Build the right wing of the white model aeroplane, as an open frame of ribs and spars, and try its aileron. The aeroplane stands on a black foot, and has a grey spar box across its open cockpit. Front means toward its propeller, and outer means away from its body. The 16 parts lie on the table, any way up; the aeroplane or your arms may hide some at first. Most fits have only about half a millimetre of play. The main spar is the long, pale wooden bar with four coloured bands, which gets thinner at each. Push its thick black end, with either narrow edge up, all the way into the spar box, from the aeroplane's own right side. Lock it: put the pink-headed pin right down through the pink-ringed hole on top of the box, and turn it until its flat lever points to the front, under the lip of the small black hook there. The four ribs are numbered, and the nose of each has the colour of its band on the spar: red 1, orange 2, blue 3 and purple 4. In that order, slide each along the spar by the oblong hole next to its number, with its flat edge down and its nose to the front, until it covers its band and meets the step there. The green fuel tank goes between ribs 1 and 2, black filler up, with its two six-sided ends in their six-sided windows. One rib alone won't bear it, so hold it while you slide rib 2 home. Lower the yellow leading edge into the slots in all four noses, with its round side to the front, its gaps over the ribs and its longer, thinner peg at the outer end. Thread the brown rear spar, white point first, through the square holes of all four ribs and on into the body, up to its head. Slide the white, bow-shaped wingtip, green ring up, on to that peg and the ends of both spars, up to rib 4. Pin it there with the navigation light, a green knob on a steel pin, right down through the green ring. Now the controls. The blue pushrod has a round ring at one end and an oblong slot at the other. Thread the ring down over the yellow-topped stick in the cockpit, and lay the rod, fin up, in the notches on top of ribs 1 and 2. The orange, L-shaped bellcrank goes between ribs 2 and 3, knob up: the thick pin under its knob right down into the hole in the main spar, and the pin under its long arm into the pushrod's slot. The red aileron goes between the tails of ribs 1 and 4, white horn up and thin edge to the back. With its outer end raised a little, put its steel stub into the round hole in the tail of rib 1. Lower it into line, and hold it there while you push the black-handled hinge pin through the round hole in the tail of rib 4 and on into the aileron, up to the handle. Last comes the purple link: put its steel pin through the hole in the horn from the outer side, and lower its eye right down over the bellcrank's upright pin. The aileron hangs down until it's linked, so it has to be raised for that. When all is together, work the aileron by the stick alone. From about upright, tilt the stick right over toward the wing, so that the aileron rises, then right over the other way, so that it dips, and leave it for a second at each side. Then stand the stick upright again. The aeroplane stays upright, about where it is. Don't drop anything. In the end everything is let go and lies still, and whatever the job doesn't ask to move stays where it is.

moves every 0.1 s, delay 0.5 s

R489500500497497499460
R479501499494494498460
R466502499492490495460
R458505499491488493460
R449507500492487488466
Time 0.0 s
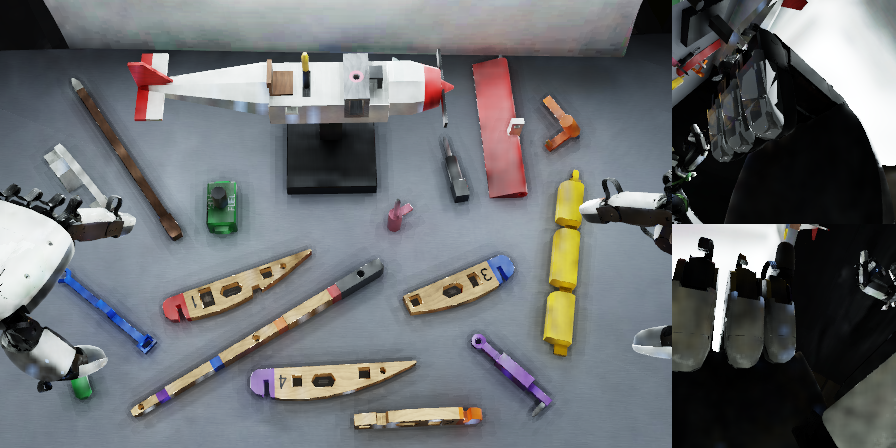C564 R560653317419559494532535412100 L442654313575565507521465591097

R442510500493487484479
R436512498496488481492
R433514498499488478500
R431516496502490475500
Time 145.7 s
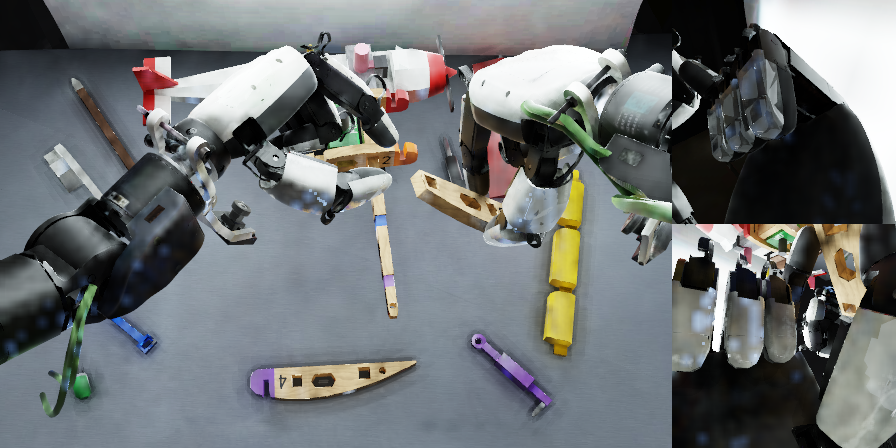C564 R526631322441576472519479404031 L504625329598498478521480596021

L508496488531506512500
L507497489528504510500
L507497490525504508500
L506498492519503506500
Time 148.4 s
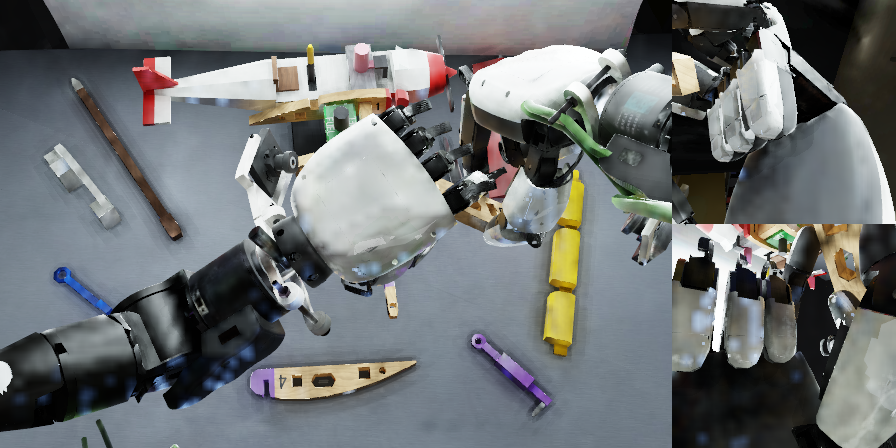C564 R526631322441576472519479404031 L517626320579562501559424529021

L500499500500500500494
L500499500500500500495
L500500500500500500495
R499501500500500500521
R499501499500499500521
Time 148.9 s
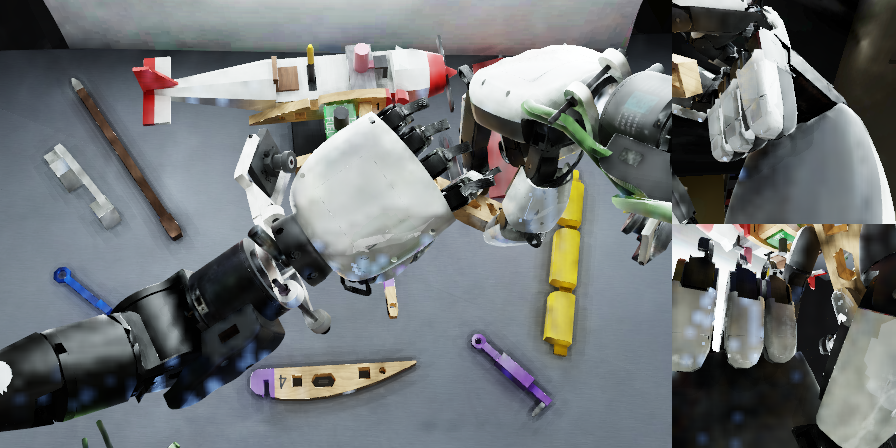C564 R526631323441576472519479404031 L517626320579562502558425530010

R500501499501499500513
R499500499500500500509
R500501499500500500507
R499501500500500500506
R499500500500500500505
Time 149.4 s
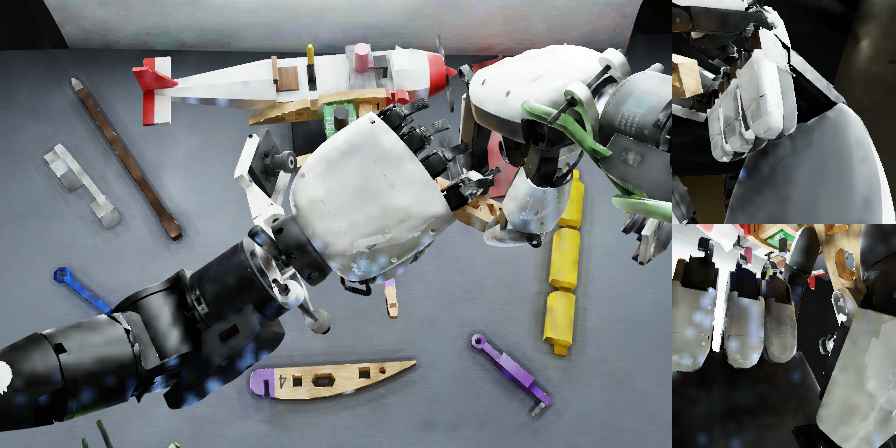C564 R526631323441576472519479404034 L517626320579562501559425530010

hold
hold
R505494503 L497501497495498498495
R510488505 L495504493491496495495
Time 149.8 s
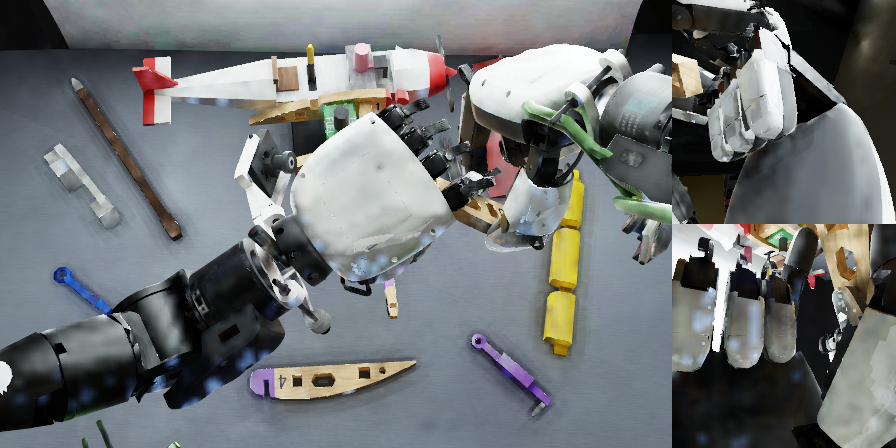C564 R526631323442576472519480404040 L517626320579562501559425530010

R510485506 L491507489486494492495
R512487506 L489511487481493490495
R510490505 L485515484477491488495
R508491504 L483519482474490486495
R505494502 L482523481472489486495
R503498501 L483524482472488486495
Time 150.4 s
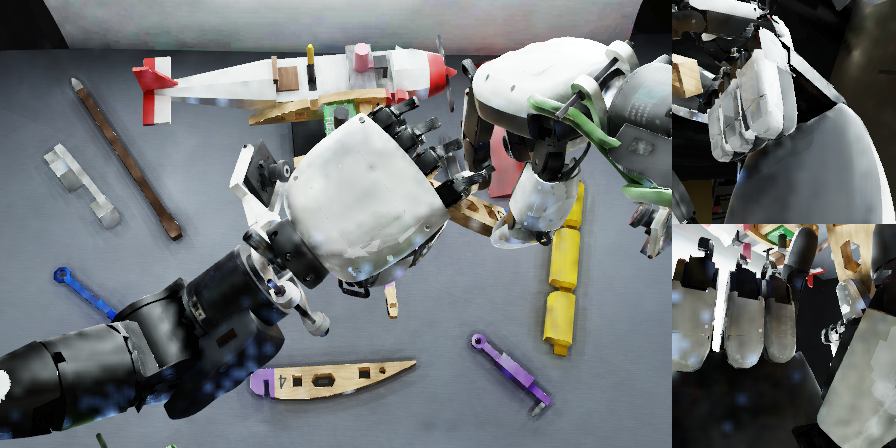C564 R527629323442577471521480404041 L516627319582558500554425538010

L484526481472489485495
L485528480473489485495
L484530481473489487495
L485531481473489486495
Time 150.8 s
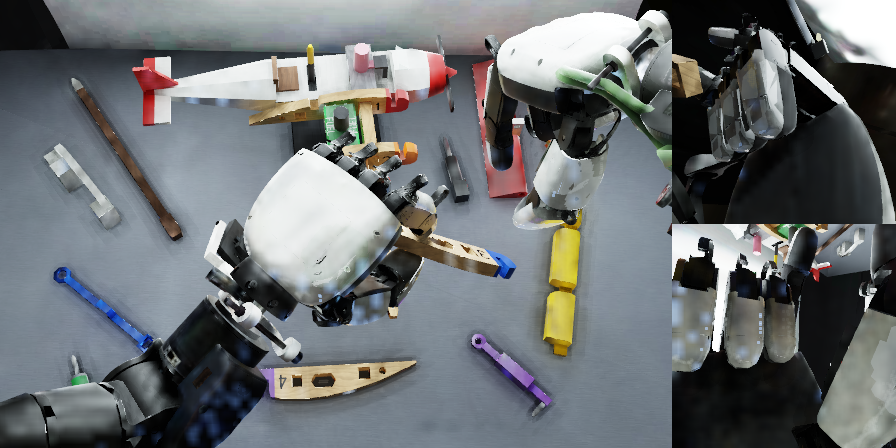C564 R530625325442576472520480404041 L510633313591541494534434567010

L487529484477491489495
L488528488481492491495
L491521495486494493495
L494517501490496495495
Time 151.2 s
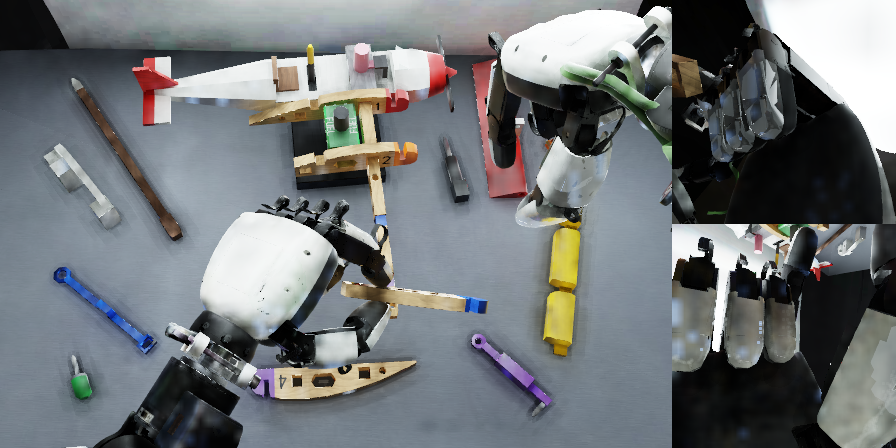C564 R531625325442576472520480404041 L503644306598518498509461592010

L496510508494498498495
L497505513
L499501509
L500499505
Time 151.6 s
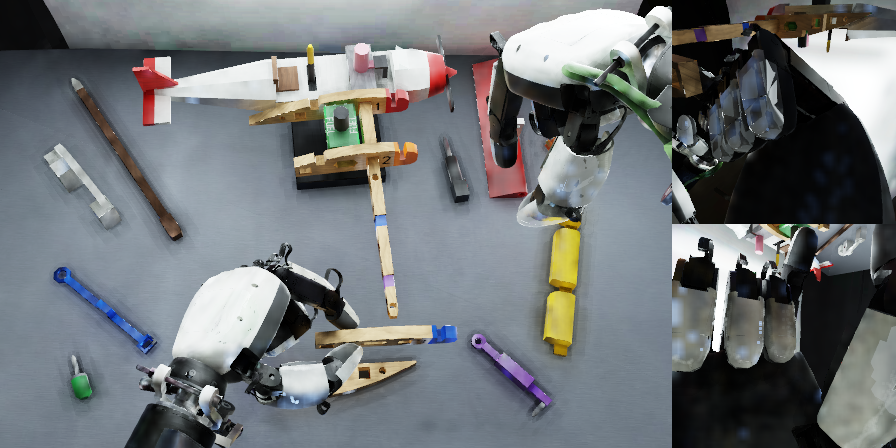C564 R531625325442576472519480404041 L498654300600502507493491599010

hold
hold
hold
L501499500499499499495
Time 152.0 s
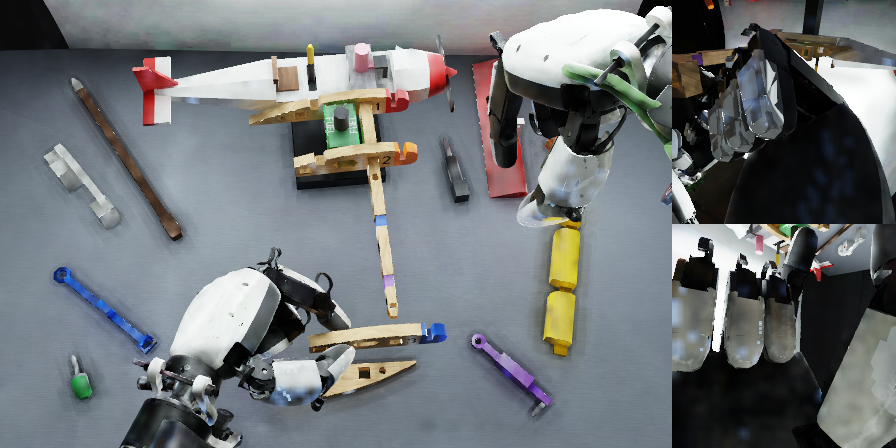C564 R531625325442576472519480404041 L496658303600500510490499600010

L502498499499497499495
L502498499
L502499498
L502499498
L502500499
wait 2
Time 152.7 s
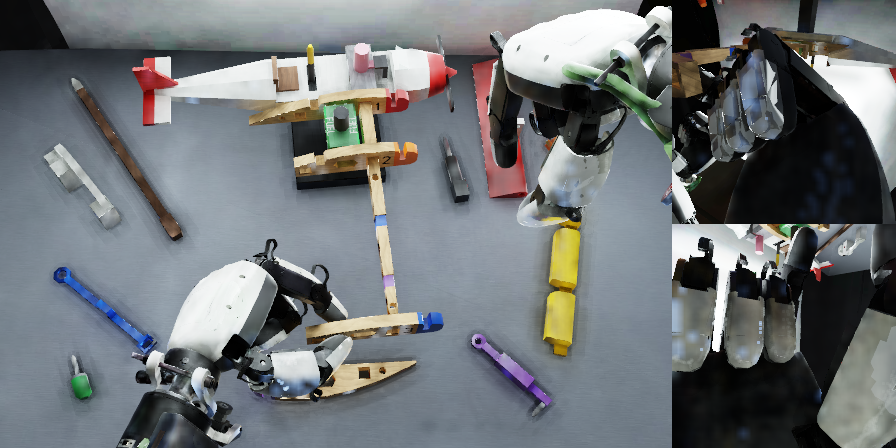C564 R531625325442576472519480404041 L496658304599500513487499599010

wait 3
L500500499
L500500498
L499501500
L498501503
L498501503
L499501502
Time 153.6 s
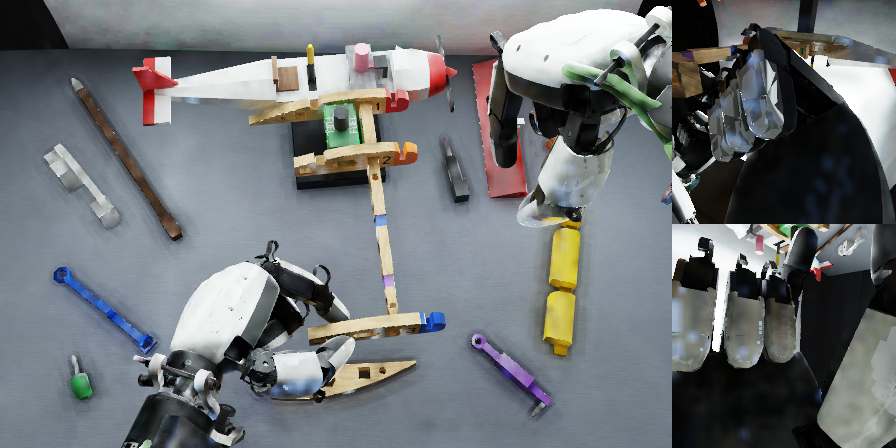C564 R531625325442576472519480404041 L496658304599500513487500599010

L499500503
L499500504
L498500504
L498500504
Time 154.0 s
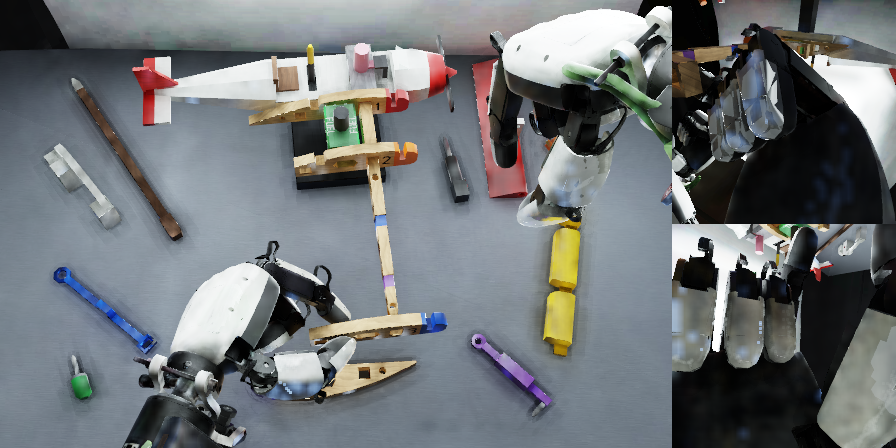C564 R531625325442576472519480404041 L497657304599499513487500599010

L498500503
L499500503
L499500504
L498500504
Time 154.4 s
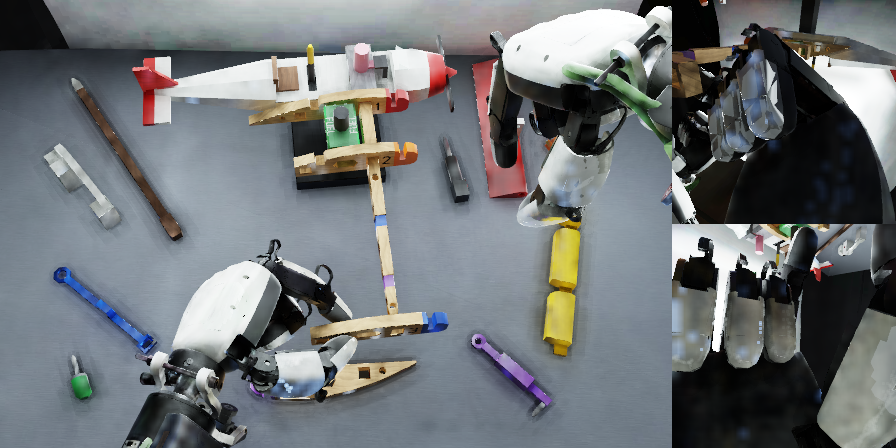C564 R531625325442576472519480404041 L497657304599499512488500599010

L498500504
L499500504
L499500503
L499500502
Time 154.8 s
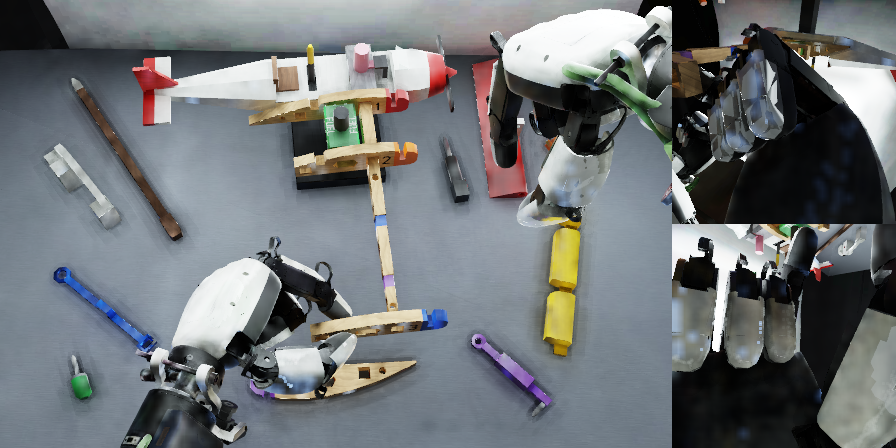C564 R531625325442576472519480404041 L497657305599499512488500599010

hold
hold
hold
hold
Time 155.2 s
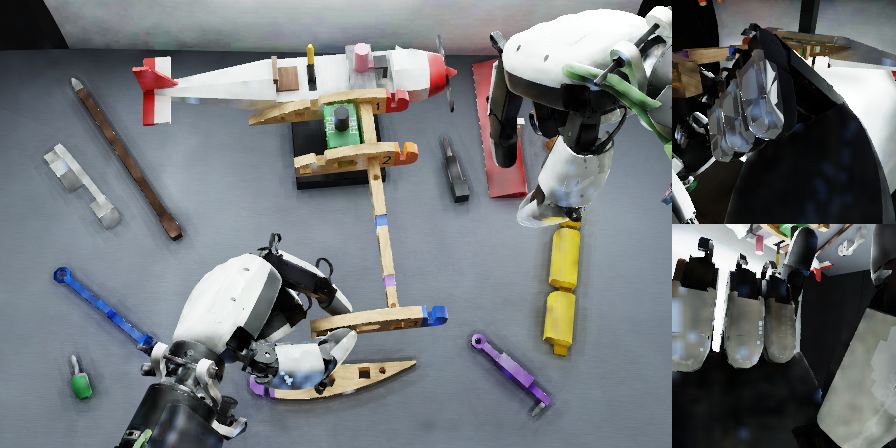C564 R531625325442576472519480404041 L497658305599500512488500599010

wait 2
L498500506499499500495
L498500512498499500495
L498499515494499499495
L498498515490500499495
L497498512491500500495
L497498510493500500495
L498499505496500500495
L498499502
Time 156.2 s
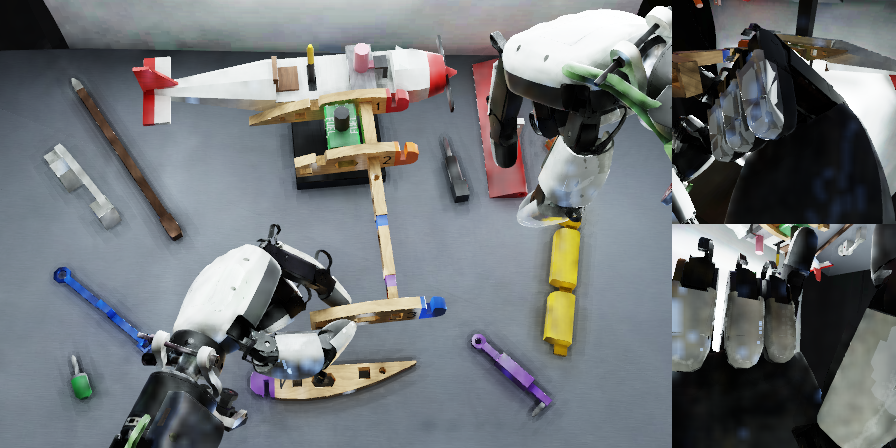C564 R531625325442576472519480404041 L497658308599499513487503599010

L498500501
hold
hold
L500500502
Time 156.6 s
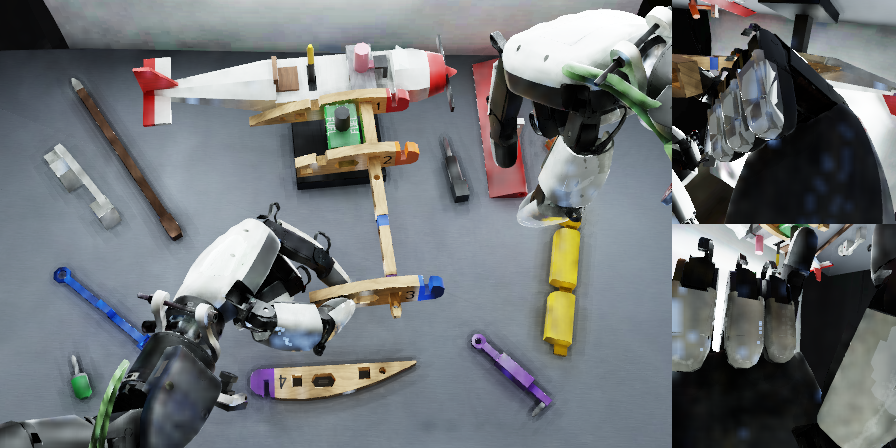C564 R531625325442576472519480404041 L497657312599500513487514598010

L502499503500498500495
L502499504
L502499503
L502500501
L501501501
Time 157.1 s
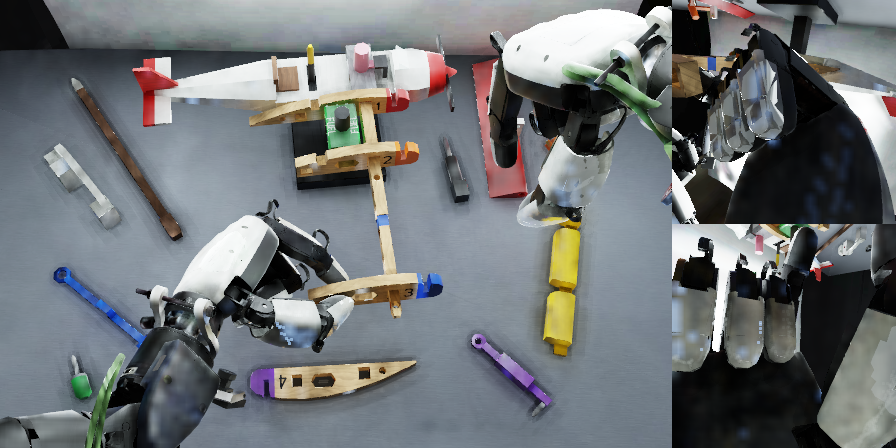C564 R531625325442576472519480404041 L496657313599500513487515598010

L501502500
L501503500
L501503500
L501502500
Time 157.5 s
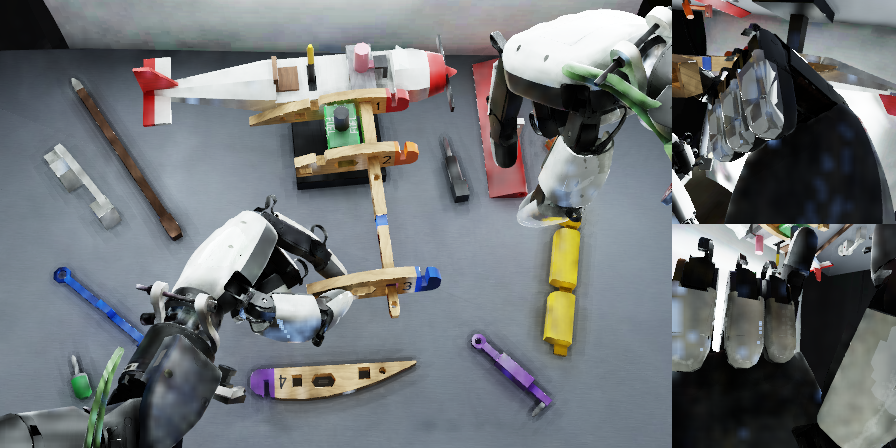C564 R531625325442576472519480404041 L496657314599500515485515598010

L501501501504501500495
L501501502509501501495
L500501503511500501495
L501501503511500501495
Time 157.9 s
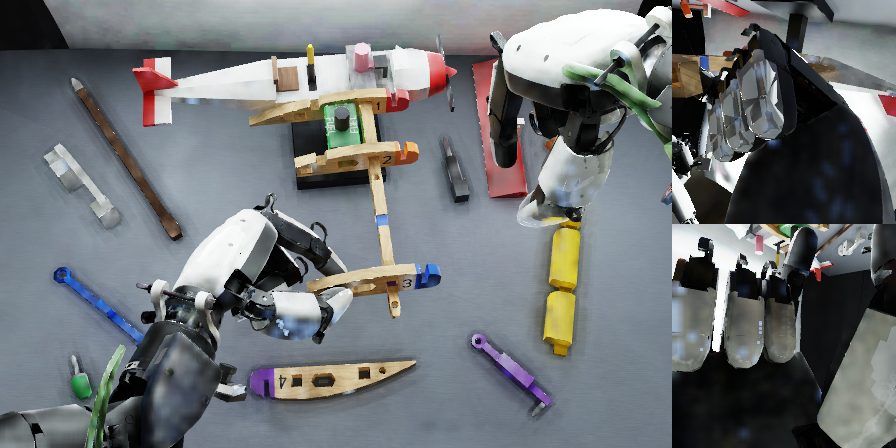C564 R531625325442576472519480404041 L496657315599500515485515598010

L502501501507500500495
L502501500
hold
hold
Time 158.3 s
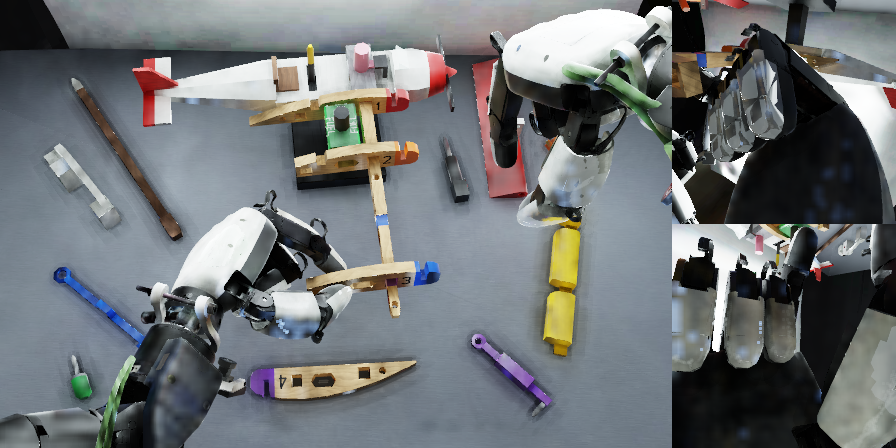C564 R531625325442576472519480404041 L496657316599500514486507599010

hold
L501500503
L500499507
L499500508
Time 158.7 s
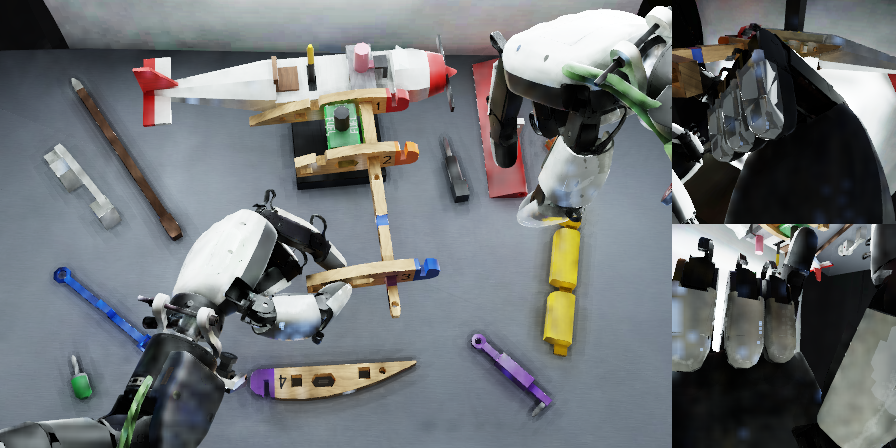C564 R531625325442576472519480404041 L496657316599499515485499599010

L499500509
L500500506
L500500502
hold
hold
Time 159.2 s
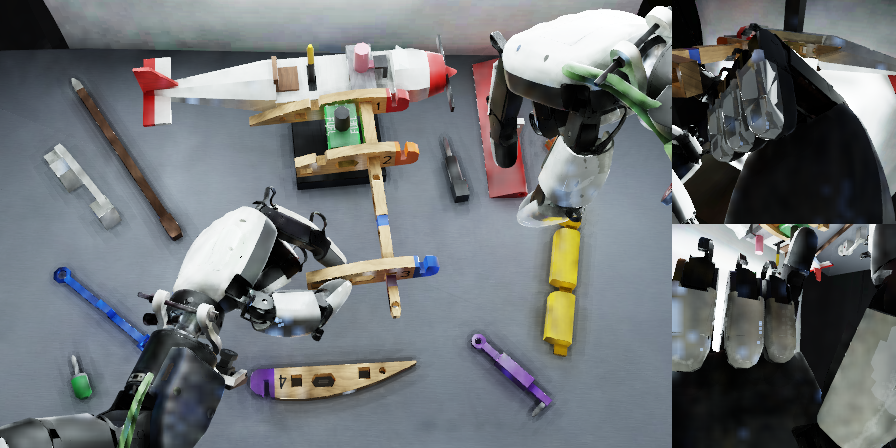C564 R531625325442576472519480404041 L496657318599499515485499599010

hold
L500500505
L499500510
L498500513
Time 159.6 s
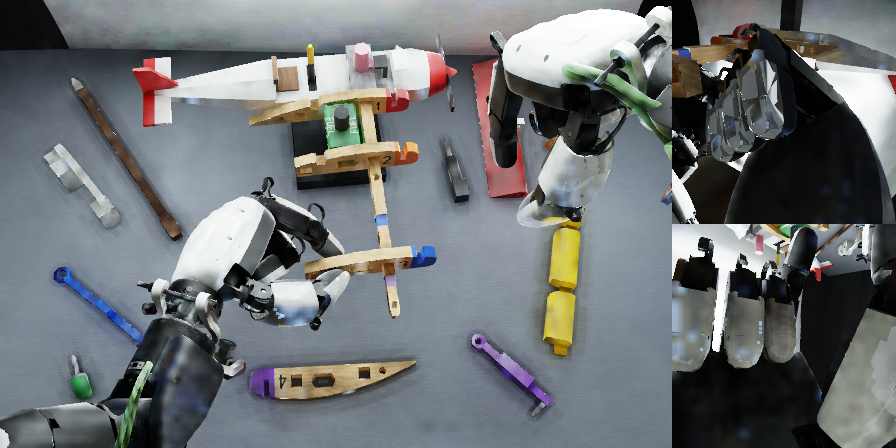C564 R531625325442576472519480404041 L495657320599499515485499599010

L498500513
L499500508
L500501503
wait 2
L499500505
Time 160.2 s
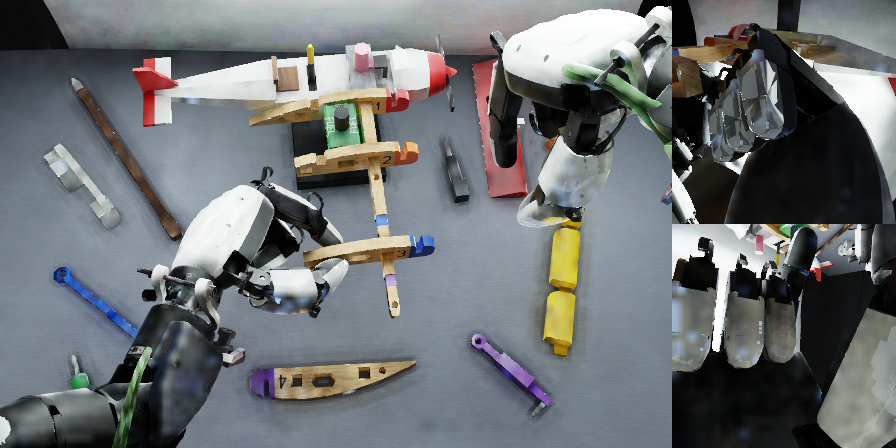C564 R531625325442576472519480404041 L495657323599499515485499599010

L499500510
L498500513500501500495
L499500512
L499500509500501501495
L499500506
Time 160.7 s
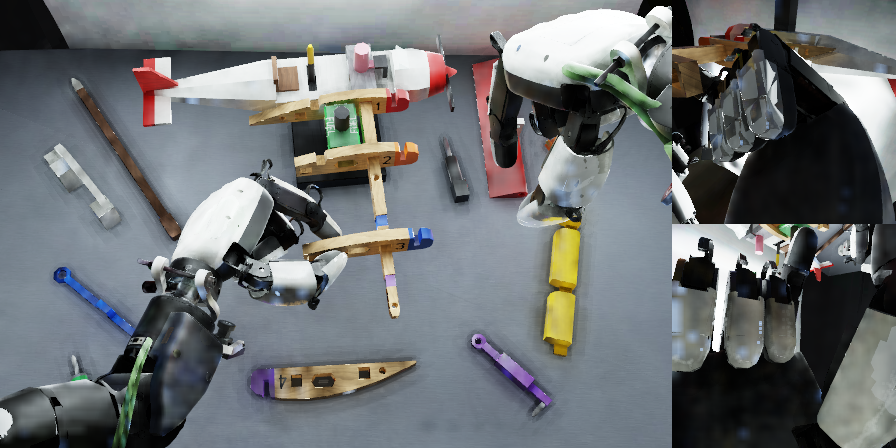C564 R531625325442576472519480404041 L495657325599499515485499599010

L500500503
hold
hold
hold
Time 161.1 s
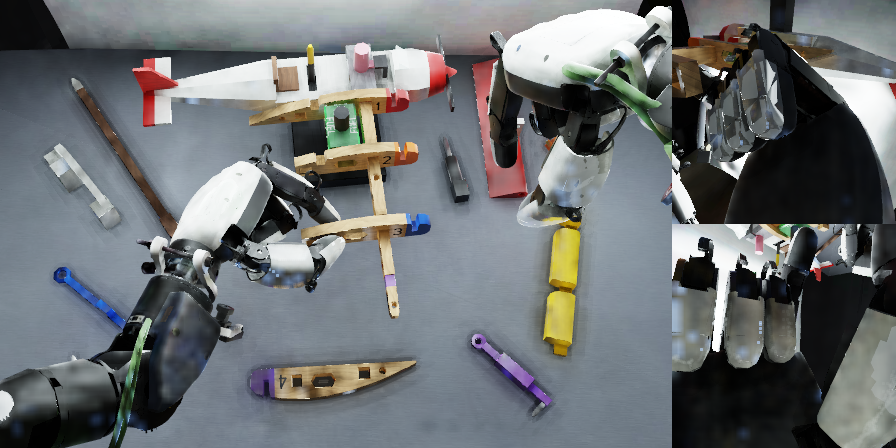C564 R531625325442576472519480404041 L494657329599499514486500599010

L500501500500500500518
L499501499500500500518
L499501499500500500510
L499501499500500500507
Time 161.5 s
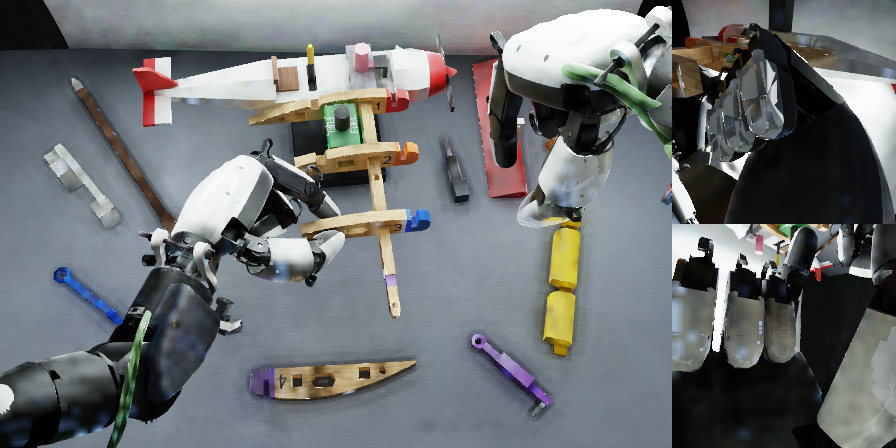C564 R531625325442576472519480404041 L495657330599499513487500599010

L499500500500500500506
L500500500500500500505
hold
R491507495501500496500 L493493499
R483514491502500492500 L486485499
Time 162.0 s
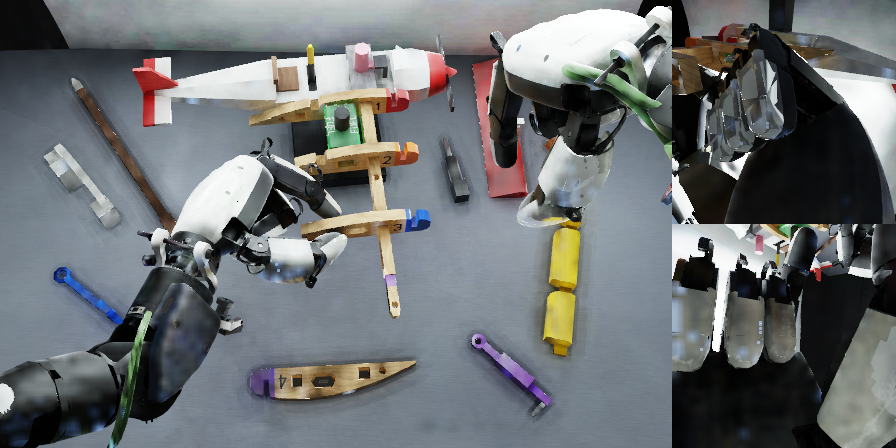C564 R531625325442576472519480404041 L495657330599499513487500599015

R471525484504498486500 L475478505502500501500
R460531479505497482500 L469474511504499502500
R451538475507496478500 L462470524508497504500
R444543472508496475500 L457467534511495506500
R438546469507495474500 L463471532510495506500
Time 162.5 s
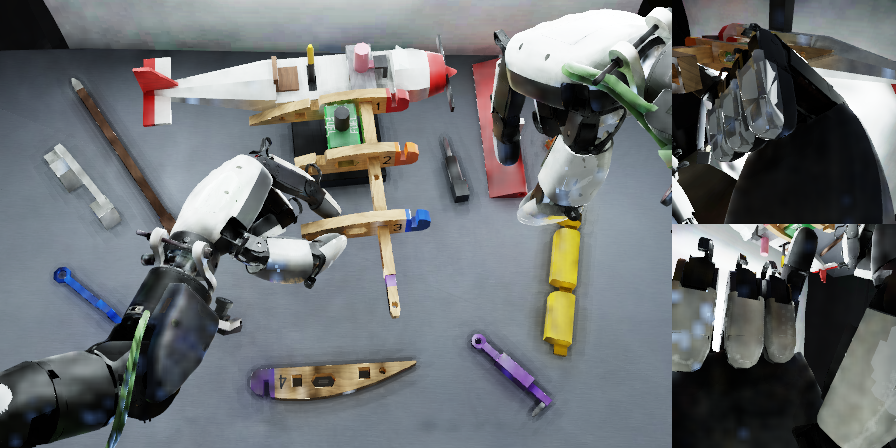C564 R531626325443578475515480403041 L494657329599499513487500599017

R434546466507495475500 L466475529509495505500
R433547466507496475500 L475481521507497504500
R433548464507497475500 L481485516505498503500
R436544465506497477500 L486489512504498502500
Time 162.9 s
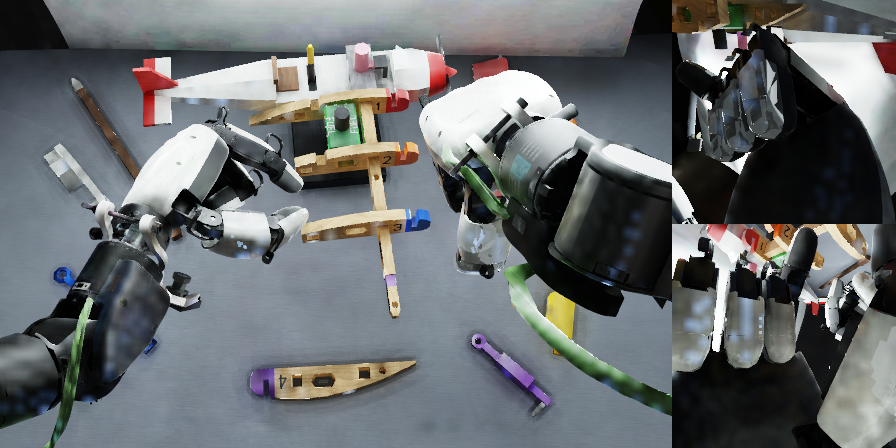C564 R520639320463592483507485401041 L484647334599500513487494599017

R440541465506497479500 L489491509503499502500
R450532469504497485500 L493495505
R460524474502498490500 L496497503
R473515482501498494500 L498499501
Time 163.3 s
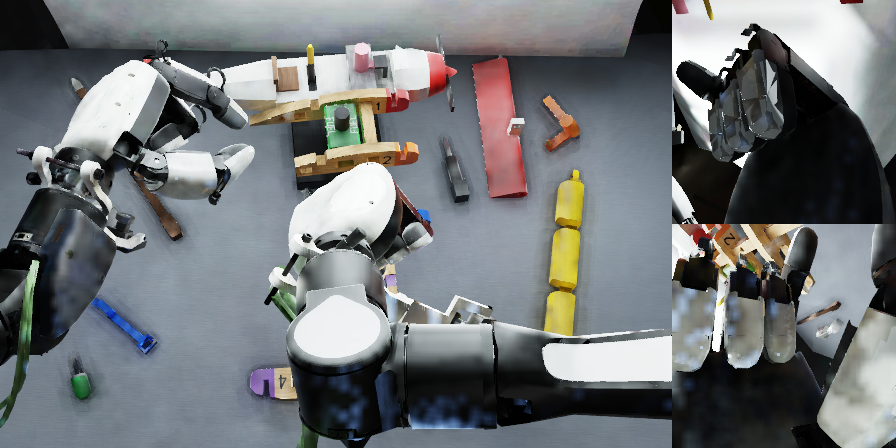C564 R502655311496600492504492400041 L473638344598504518483482597017

R482508489502499496500
R490504493
R494501496
R497500497
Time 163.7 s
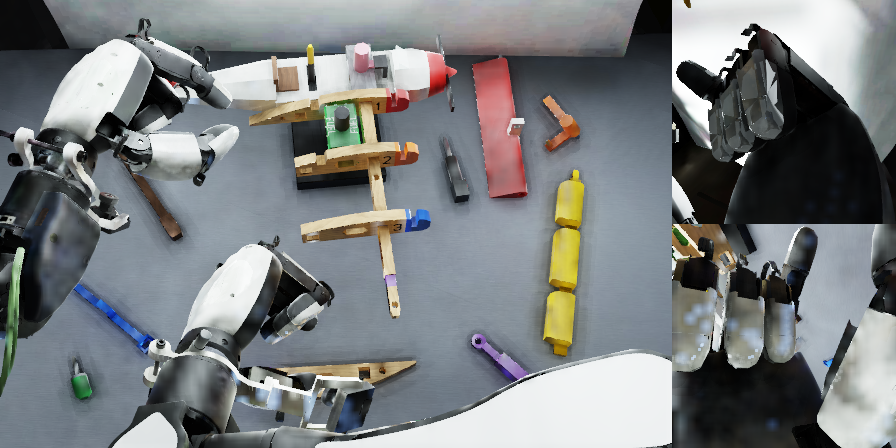C564 R487669302521598499505498400041 L470636347598506519482478596017

hold
hold
hold
hold
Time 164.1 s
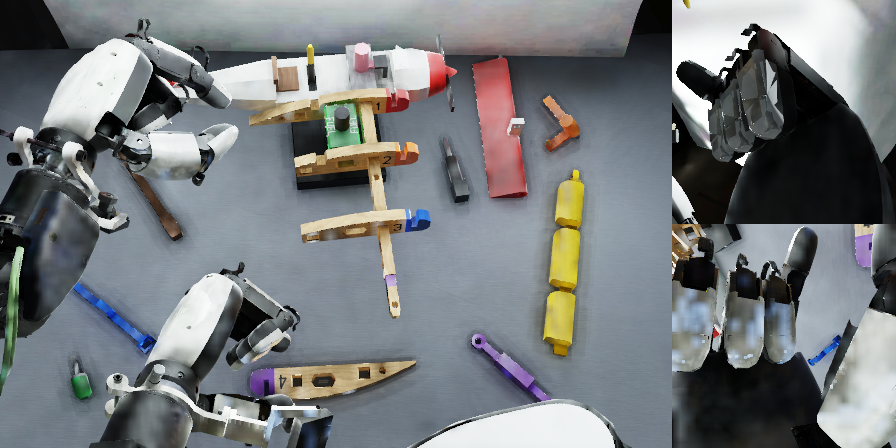C564 R481671300526597501505500400041 L470636347598506519482478596017

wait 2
R501508500
R502517500
R503522499
R502522499
R500516500
R500512500
R500509500
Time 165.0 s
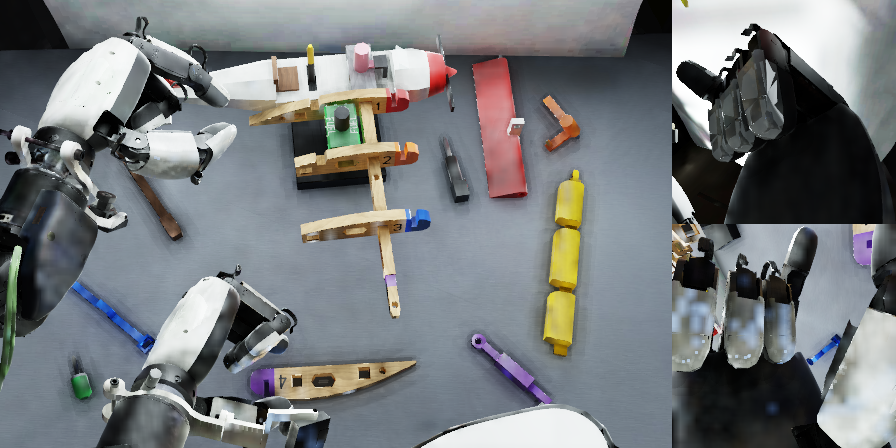C564 R481672299526597502505501400041 L470635347598506519482478596017

R500507500
R500505500
R500503499
hold
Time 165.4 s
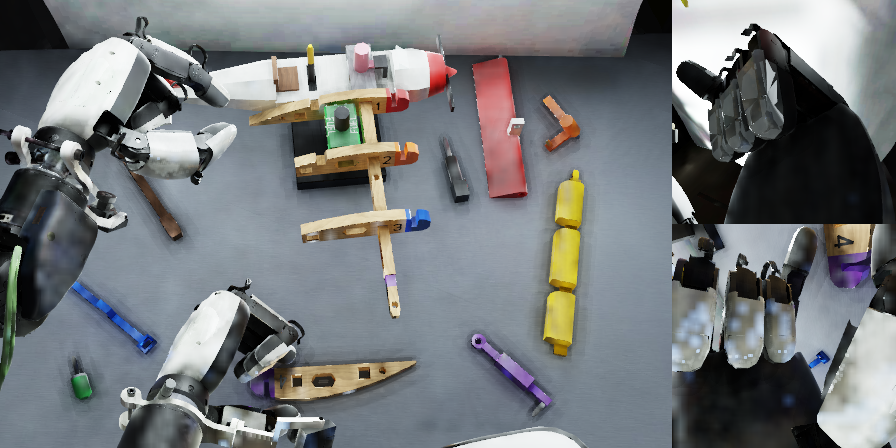C564 R482680299527596501505500400041 L470635347598506519482478596017

hold
hold
hold
hold
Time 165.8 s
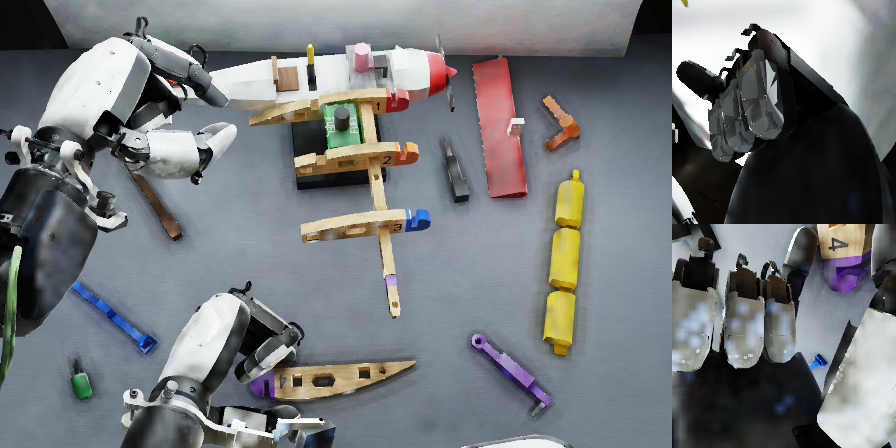C564 R482682299527596501505500400041 L470635347598506519482478596017

hold
R500502500500500501471
R500503500500500501471
R499503501500500500482
R500502502500500500490
R500502501500500500490
R500502501500500501490
R500502502
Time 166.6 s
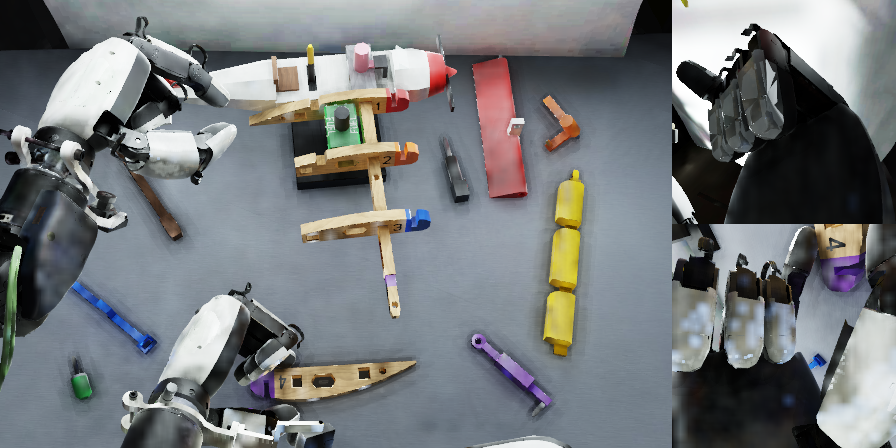C564 R482682299526596501505500400033 L470635347598506519482478596017

R500502501
R500502501
R500502501
hold
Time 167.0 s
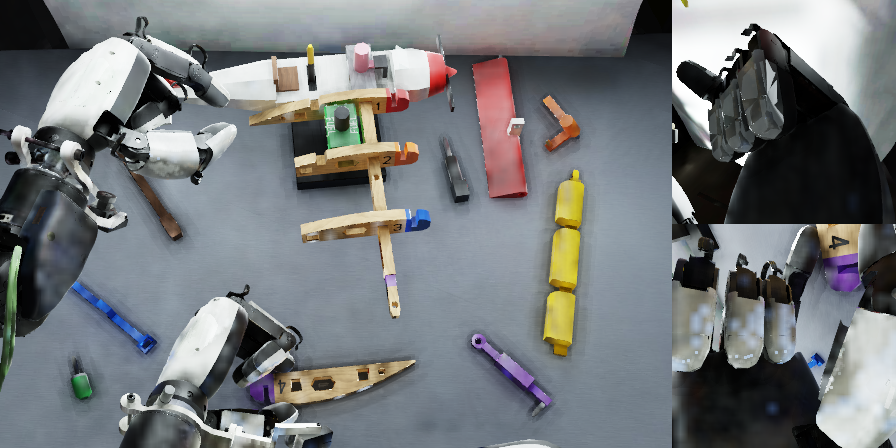C564 R482682299527596501504500400030 L470635347598506519482478596017

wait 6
R501489502 L501500499500500500540
R501477502 L502501499500500500540
R503467502499500501490 L502501499500500500540
R504460502498500502490 L501501499500500500540
R514460499491502511490 L501501499500500500540
R525463495484504519490 L501500499500500500531
R536463498481510521490 L501504487497501499521
R543462502480515520490 L501507476495502498513
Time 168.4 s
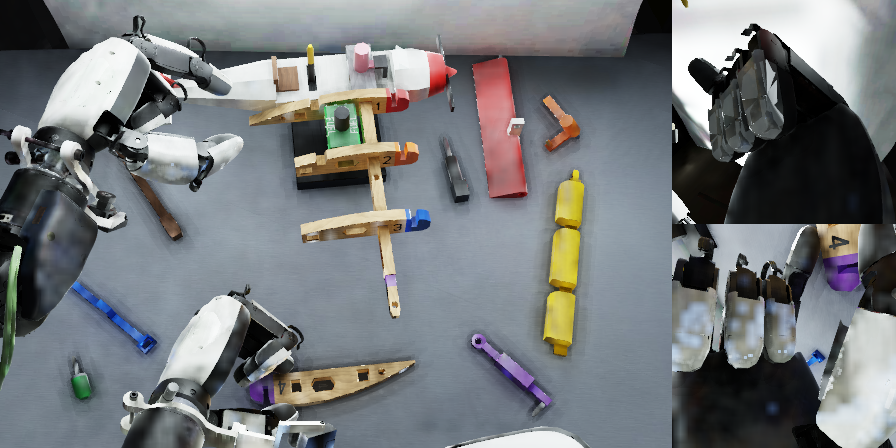C564 R482680298524597499506498400030 L470635347598506519482478596044

R542463505481518520490 L500511460492502498508
R540465507482520520490 L500514450489502498506
R536469507482521521490 L499515439486502498500
R534472508482521522490 L498516433485501498500
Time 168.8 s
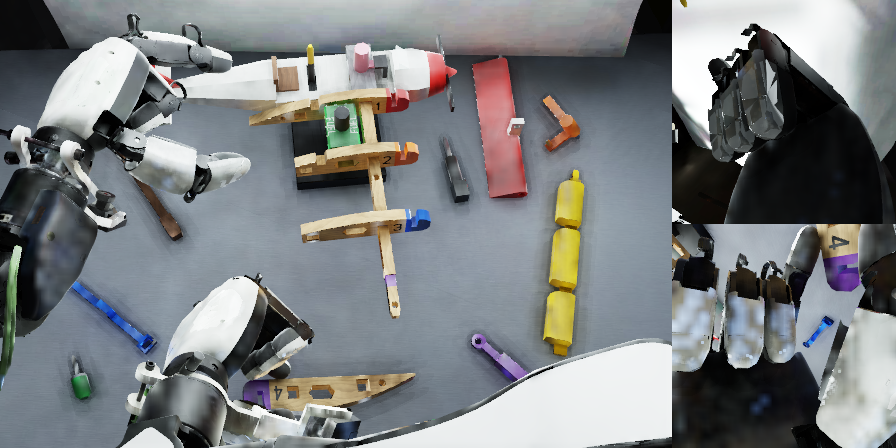C564 R483668294503598481506481402030 L470635346598506520482478596081

R532474509484520522490 L498517430483500498500
R531477510485521523490 L499517430482500499500
R529480509485520524490 L499514437483499500500
R528483509486519525490 L499512445485499500500
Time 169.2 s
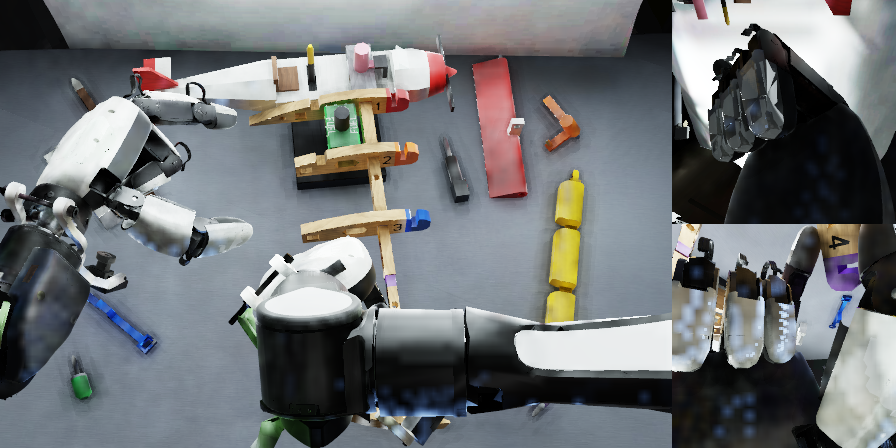C564 R494656293467585458494454411030 L471640331599504516484491598087

R527486509488519526490 L499508458488498500500
R526487508489520527490 L499507467491499500500
R524488508491522526490 L500505477493499500500
R523490508492523525490 L500505482495499500500
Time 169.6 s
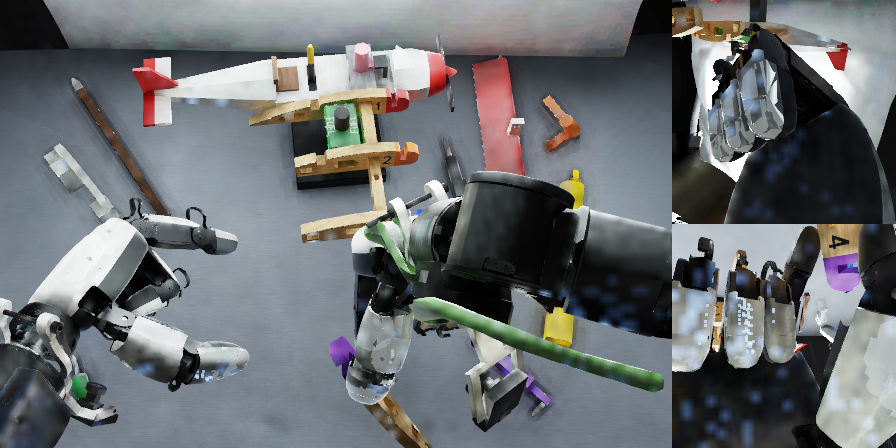C564 R502647294431556454493432427030 L471648304599505514485515598088

R520494506492524523490 L500502489
R516497505491526521490 L500501495
R511502503490528517490
R507505502488529515490
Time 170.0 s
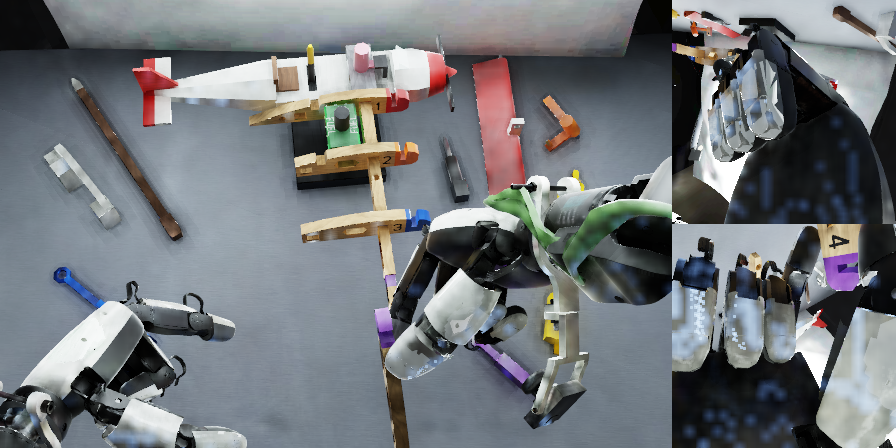C564 R508641297406516469505419441030 L471651289599506516483530594088

R502511495488527511490
R497514492486527510490
R495517494481531511490
R491520490481529509490
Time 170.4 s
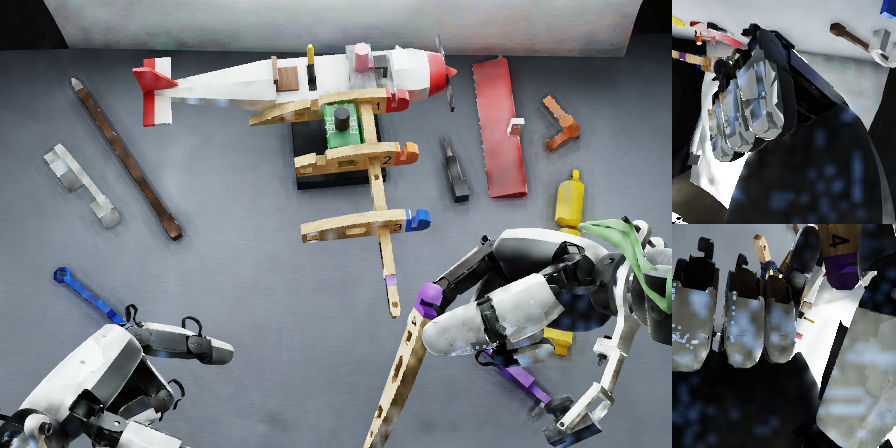C564 R514639301402482506512416448030 L470652285598507516482533593088

R486522486480525507490
R483523486479525507490
R482522487481521505490
R480521487483516504490
